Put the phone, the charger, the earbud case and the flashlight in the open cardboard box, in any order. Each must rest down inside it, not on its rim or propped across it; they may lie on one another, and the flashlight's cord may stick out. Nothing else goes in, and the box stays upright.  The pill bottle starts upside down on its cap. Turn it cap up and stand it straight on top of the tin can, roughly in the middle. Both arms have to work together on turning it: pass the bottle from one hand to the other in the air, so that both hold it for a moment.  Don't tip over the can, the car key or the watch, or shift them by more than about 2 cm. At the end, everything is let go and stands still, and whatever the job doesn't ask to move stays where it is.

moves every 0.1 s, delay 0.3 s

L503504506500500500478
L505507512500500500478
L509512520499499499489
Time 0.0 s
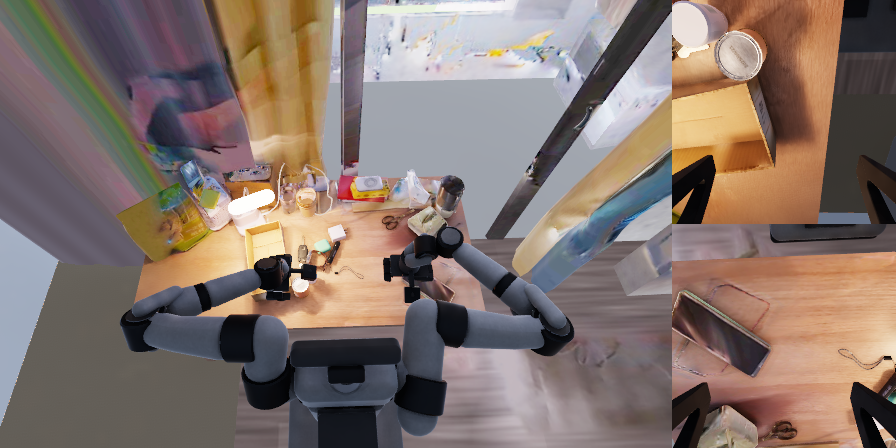C559 R545782366500600497400500502089e606716310 L454789366500600501501501400090e400704312

L512515525499498498500
L514517527498496497500e513518525
L515518525497495496500e514519524
L516515528498494496500
L517513530499494496500
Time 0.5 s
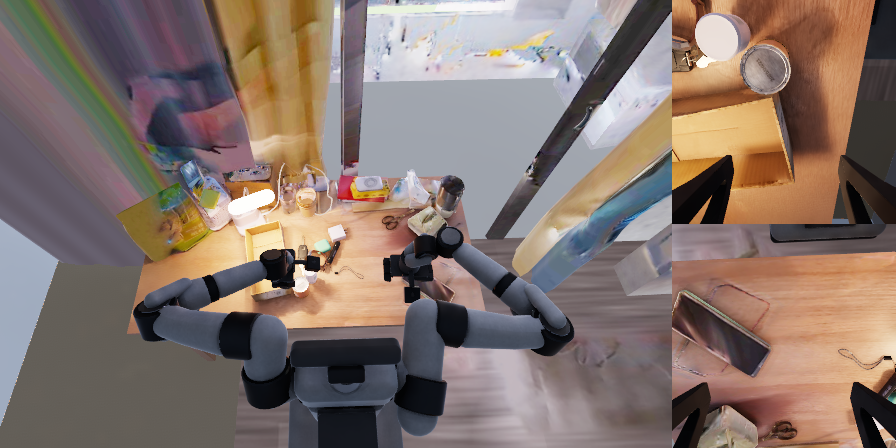C559 R545782366500600497400500502089e606716310 L457795375502600500504500400066e403710319

L518517524497493495500
L517518523496491494500
L517517524496490494500
L518517524496490495500
L519517523497490495500
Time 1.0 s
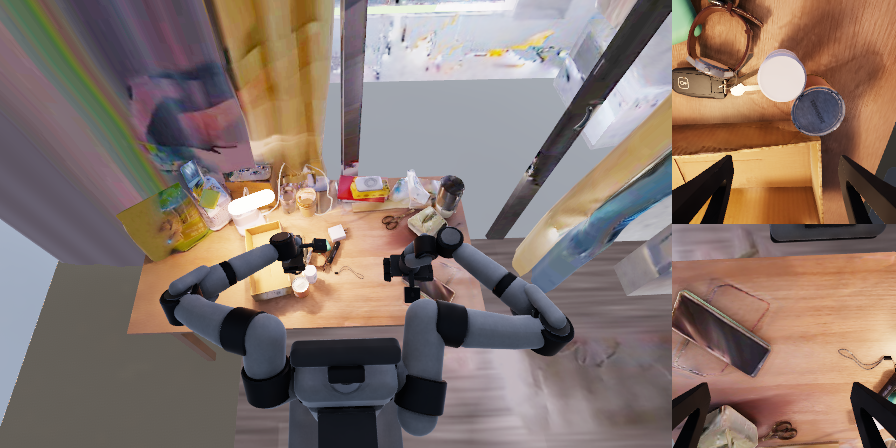C559 R545782366500600497400500502089e606716310 L463802389508600499514498401066e409720329

L520516524498490495500
L519517525498489495500
L520517525499488495500
L520517525500487496500
L519516522500488496500
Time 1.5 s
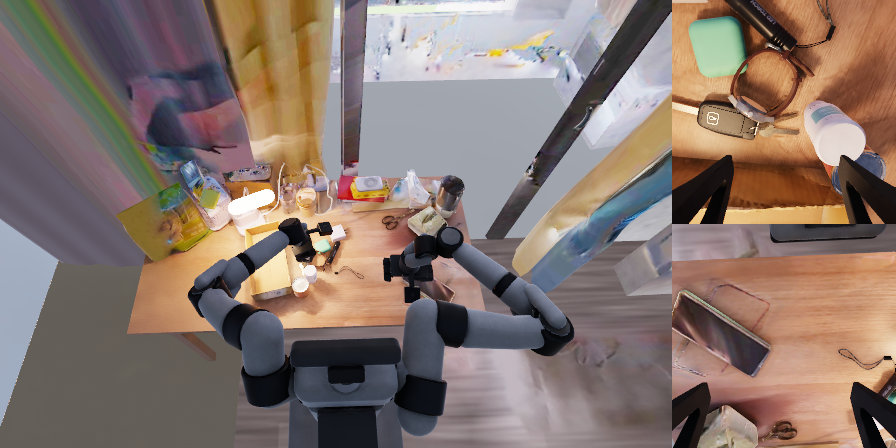C559 R545782366500600497400500502089e606716310 L471810405518598497534491406066e421732338

L513510513500493497500
L511509511501494498500
L509508514501493499500
L509509512501493499500
L508506507501496499500
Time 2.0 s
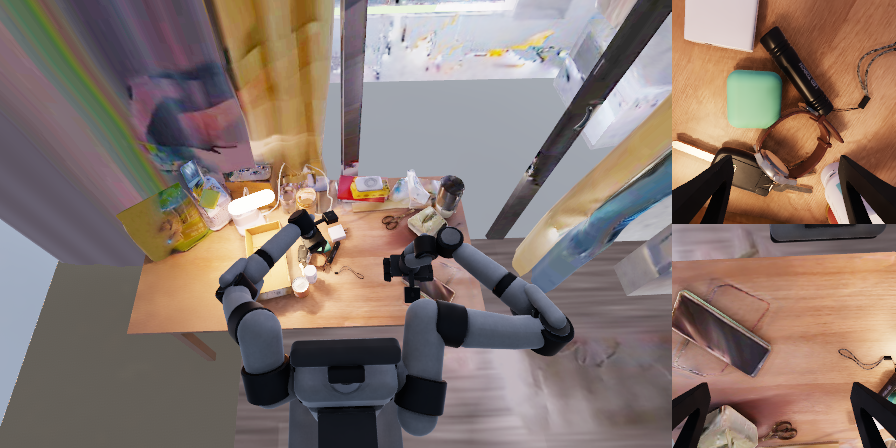C559 R545782366500600497400500502089e606716310 L478817415525597500550487414066e433741343

L505505506501496499500
L502505507501496500500
L503504506501497500500
L504503505500497499500
L502502504
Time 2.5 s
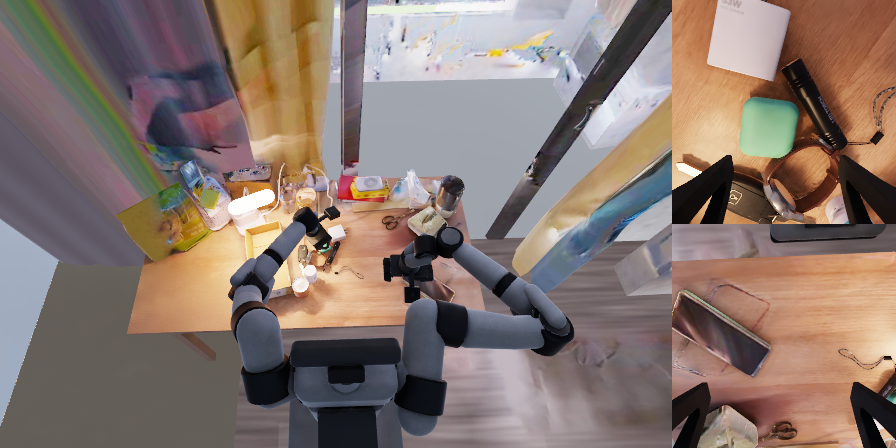C559 R545782366500600497400500502089e606716310 L482821420527596504558487419066e440744345

L501503504501498501500
L502503505501498500500
L503503505501497500500
L501502504
L501501502
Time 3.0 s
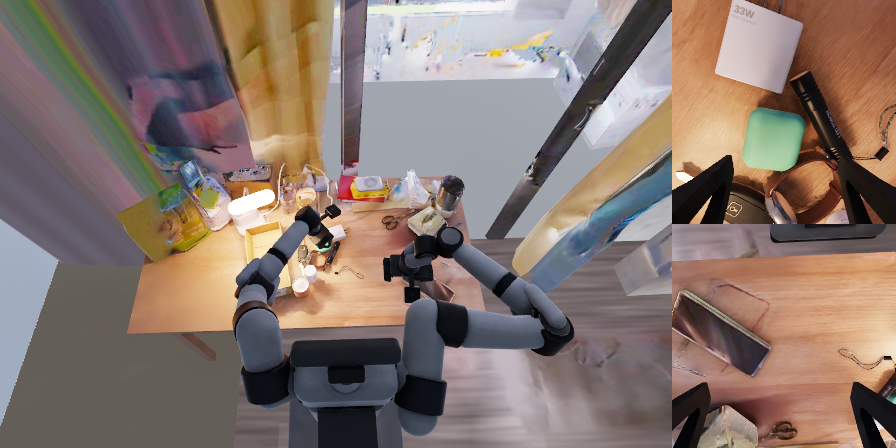C559 R545782366500600497400500502089e606716310 L483822422528596506561487422066e443745346

hold
L497500501
L498500501
L498500501
L498500501
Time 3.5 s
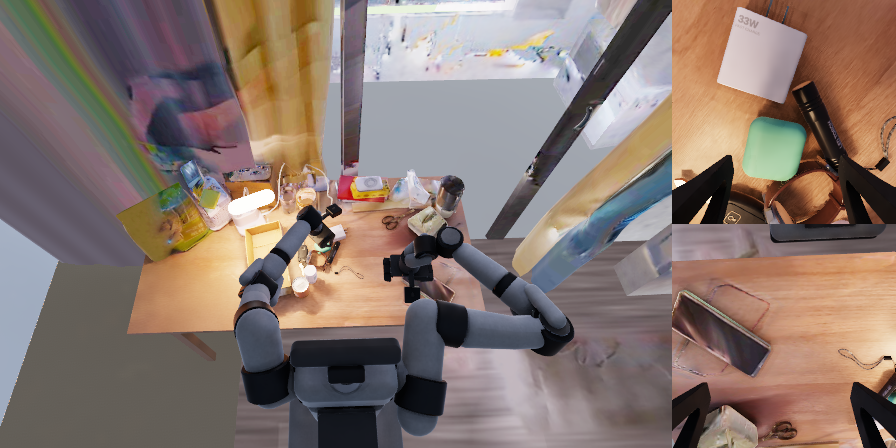C559 R545782366500600497400500502089e606716310 L484823423528596507563487423066e445745346

L498500501
L498500501
L498500501
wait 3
L499503500
L499505500
L499506500
L501506500
L502506501
L502506500
L501506500500501499500
L501506500
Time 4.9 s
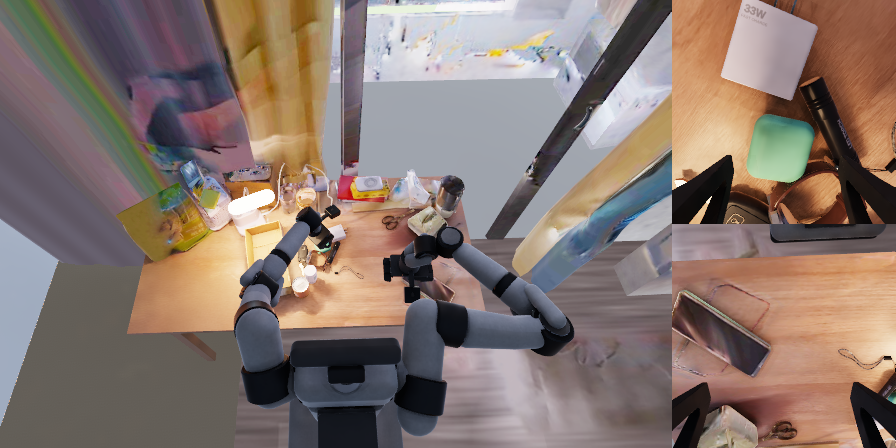C559 R545782366500600497400500502089e606716310 L483825424527596507563488424066e446746346

L501506499
L502506499
L503506500
L502506500
L502506500
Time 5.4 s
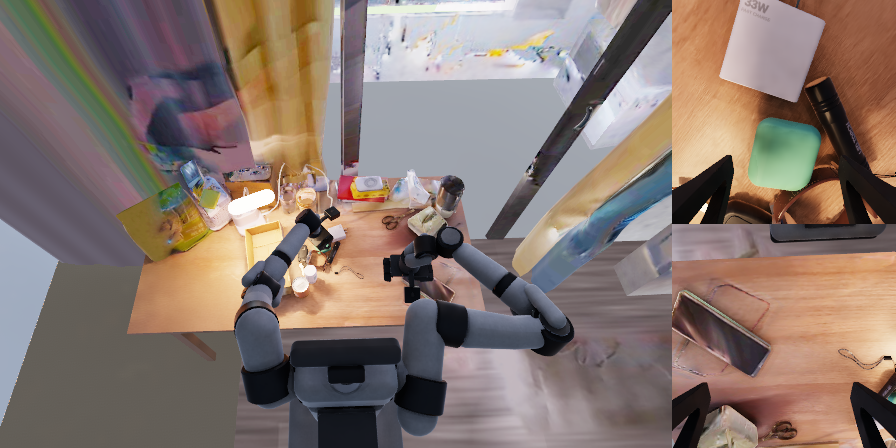C559 R545782366500600497400500502089e606716310 L483828424528596507563488423066e447746346

L502506500500501500500
L501506500
L502505500
L502506500
L502506499
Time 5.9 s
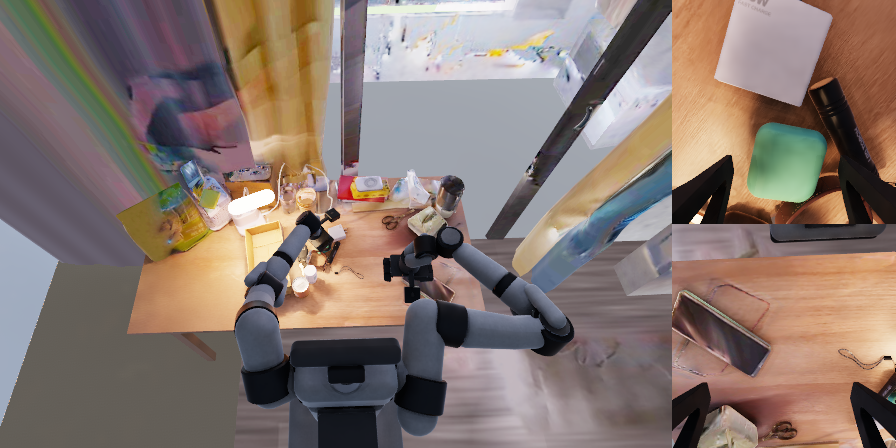C559 R545782366500600497400500502089e606716310 L483831424528596507563488423066e449747346

L502506499
L501506500500501500500
L501504500
L503501500
L503500500
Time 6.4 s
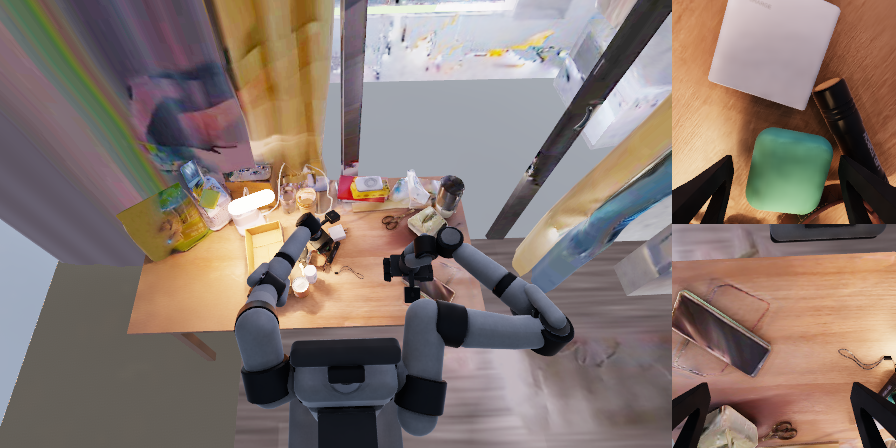C559 R545782366500600497400500502089e606716310 L482834424527596507562488423066e450747346

L502500500
hold
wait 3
L502499500500501499467
L501499500500500499467
L500500500500500500481
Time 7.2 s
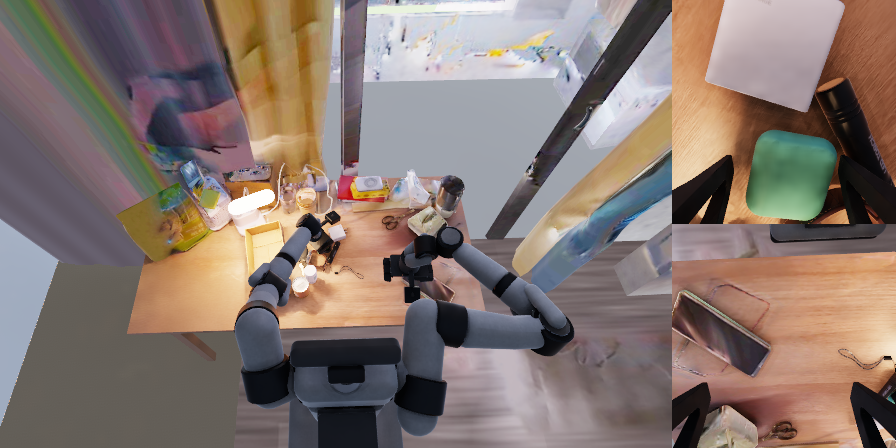C559 R545782366500600497400500502089e606716310 L483835424527596507562488422066e451747347

L501500500500500500483
L500500500500500500483
L500499500500500500483
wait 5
L502499502
L502499505
L502500507
L504500508
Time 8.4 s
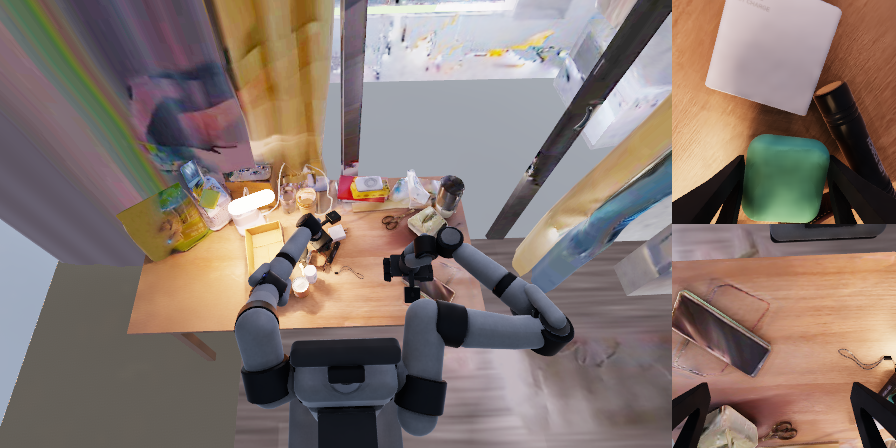C559 R545782366500600497400500502089e606716310 L483835424528596507562488422051e452747347

L504500506
L505500503
L503492502
L501485501
L498475503500501501490
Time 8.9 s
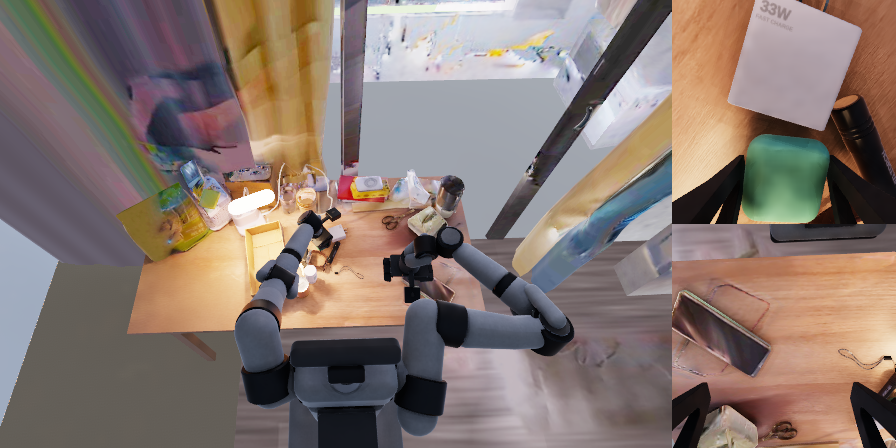C559 R545782366500600497400500502089e606716310 L483835428527596507562488422051e457743349

L491471505500502502490
L487473500499503503490
L484475496499504503490
L481479492499504503490
L477481490500504504490
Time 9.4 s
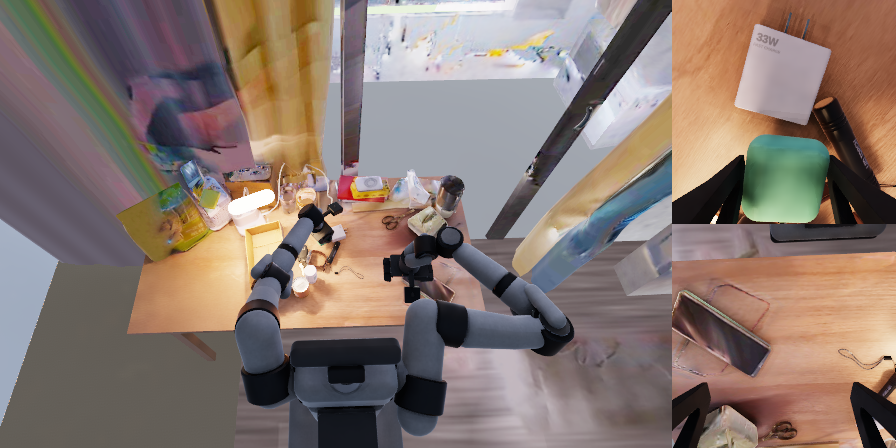C559 R545782366500600497400500502089e606716310 L484825428527596506560488420051e452741349

L474482487499504504490
L473482485499505503490
L470484484499505503490
L468487483499505503490
L467491480499506502490
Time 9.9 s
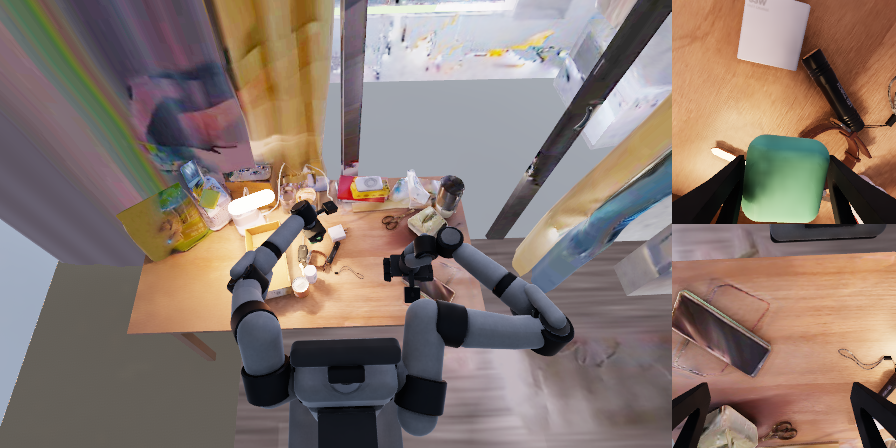C559 R545782366500600497400500502089e606716310 L476815423523597503552490415051e438737346

L468493479499506502490
L468496478499506501490
L469497478499506500490
L468498477499506500490
L467500475499506500490
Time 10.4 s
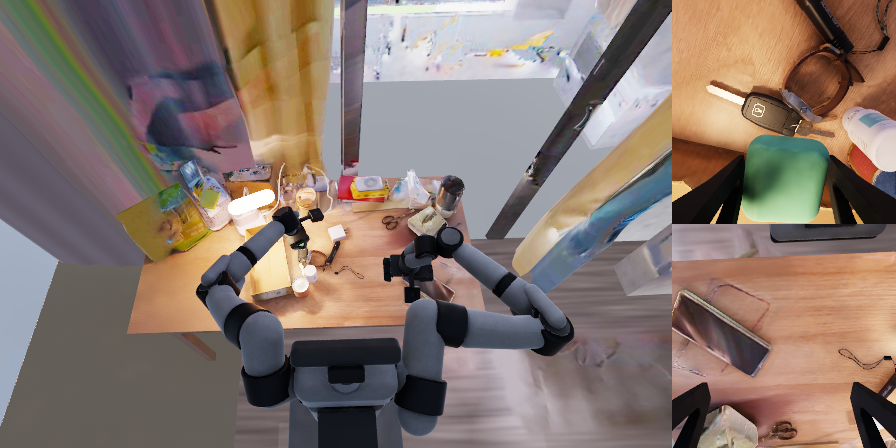C559 R545782366500600497400500502089e606716310 L464810414519598500544492411051e424732340

L469505474499506498490
L469509474499506497490
L472517475499506497490
L475522478500505497490
L481528481500504497490
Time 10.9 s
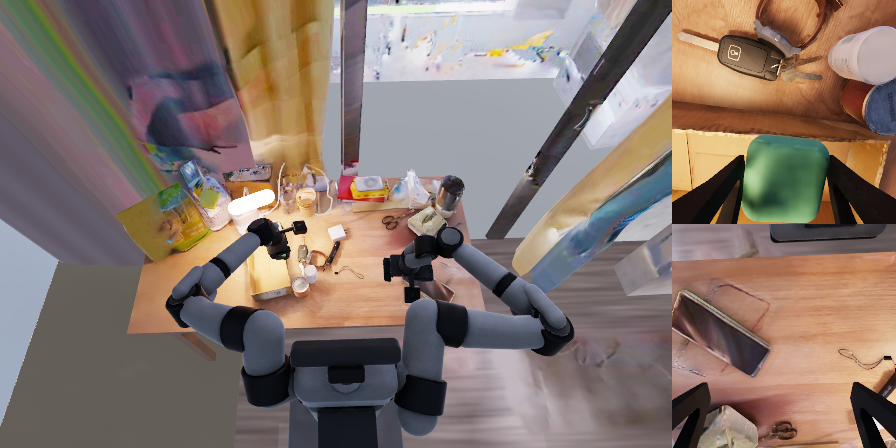C559 R545782366500600497400500502089e606716310 L449809403521598498531491405051e409726329

L485530484500503497490
L489521490
L493518494500501499490
L495517499
L495518500
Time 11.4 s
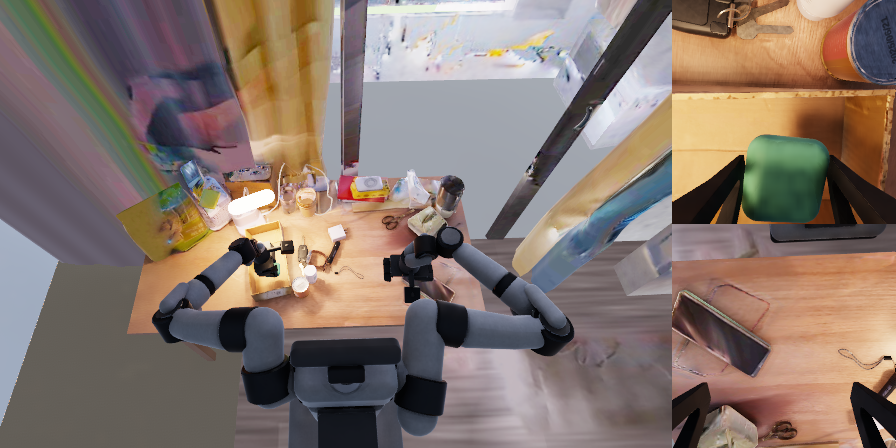C559 R545782366500600497400500502089e606716310 L441821392527596495521489403051e404728321

L500514497
L501510500
L499509501
L499509502
L500509500
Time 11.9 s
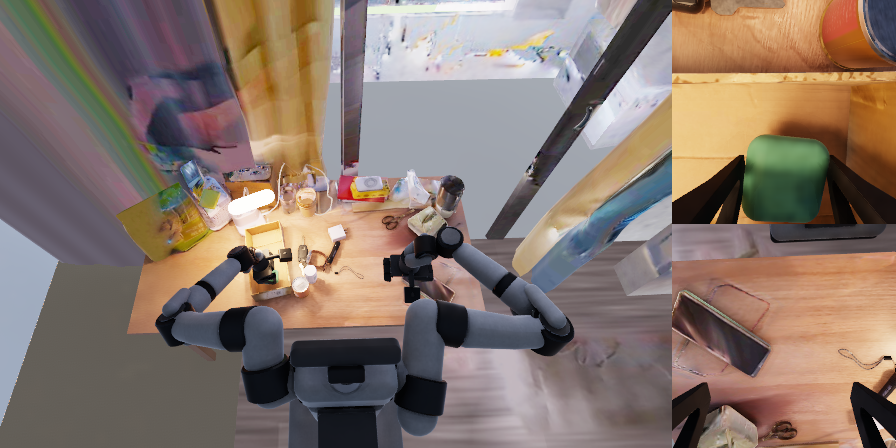C559 R545782366500600497400500502089e606716310 L440828390528596495520489403051e404731320

L500506501
L499505502
L499505503
L499507502
L500506501
